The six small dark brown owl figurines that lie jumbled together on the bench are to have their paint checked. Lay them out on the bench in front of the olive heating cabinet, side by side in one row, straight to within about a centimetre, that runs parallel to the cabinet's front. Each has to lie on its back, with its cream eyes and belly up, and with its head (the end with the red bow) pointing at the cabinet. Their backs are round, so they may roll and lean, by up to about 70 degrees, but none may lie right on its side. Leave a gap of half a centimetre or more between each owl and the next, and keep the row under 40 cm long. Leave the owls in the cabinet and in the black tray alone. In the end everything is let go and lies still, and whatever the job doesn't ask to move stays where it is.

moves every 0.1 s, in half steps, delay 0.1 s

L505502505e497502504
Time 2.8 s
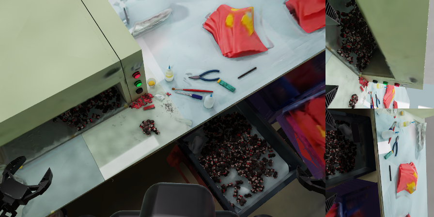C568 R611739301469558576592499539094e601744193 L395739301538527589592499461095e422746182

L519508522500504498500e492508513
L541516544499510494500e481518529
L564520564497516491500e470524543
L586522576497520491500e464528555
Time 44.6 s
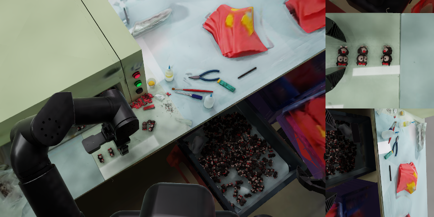C568 R611739301469558576592499539094e601744193 L452784321490599494448500586044e423661297

L500472500
L500478500
L500490500
hold
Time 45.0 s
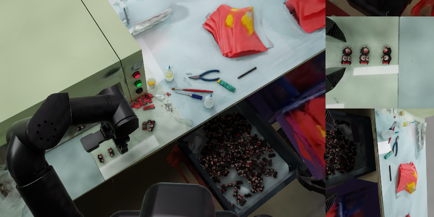C568 R611739301469558576592499539094e601744193 L452780321490599494448500586044e422658295

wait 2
L502500500e502500500
L509502508500508498500e504504503
L520504516501516496500e507508507
L533508522501522494500e508512512
L544510526499528492500e512516514
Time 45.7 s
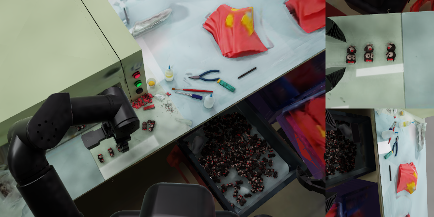C568 R611739301469558576592499539094e601744193 L454780323491600495455500589044e423659296

L552510527500532490500e512520514
L556508528500536490500e511522516
L560506529500538490500e513524517
L566504528501540492500e515526517
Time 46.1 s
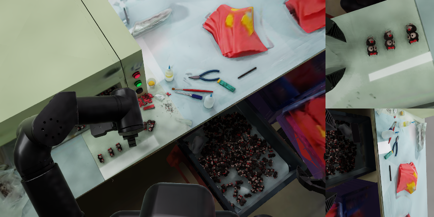C568 R611739301469558576592499539094e601744193 L464781329497600497478503598044e425663298

L567502526501542494500e515528517
L565498522499540494500e515528517
L561496521501538496500e514526515
L555494520503534496500e514526513
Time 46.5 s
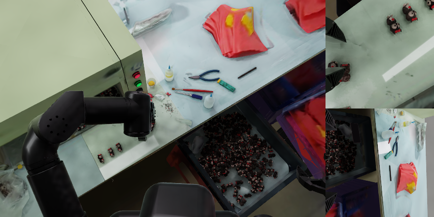C568 R611739301469558576592499539094e601744193 L476781335500600498507502600044e428668301

L552492515500530498500e512524512
L542492514502526500500e510522510
L537494511502522500500e509518508
L525496506500516500500e505512505
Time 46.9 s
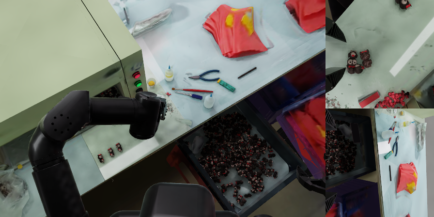C568 R611739301469558576592499539094e601744193 L485779339500600500528500596044e430672303

L515498505500510500500e504508503
L506500501e500504502
hold
hold
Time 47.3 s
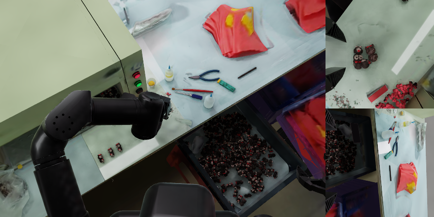C568 R611739301469558576592499539094e601744193 L488778340500600500534500594044e431673304

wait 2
L504512499500498500500
L506522499500496500500
L506528499500494500500
L506526499
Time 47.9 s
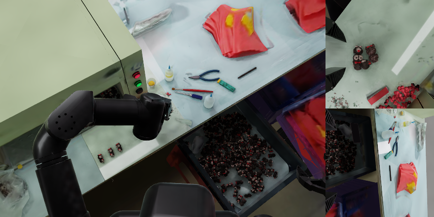C568 R611739301469558576592499539094e601744193 L489781339500600500532500595044e431675305

L504514499
L502512500e495520503
L500516502e493524505
L498520498
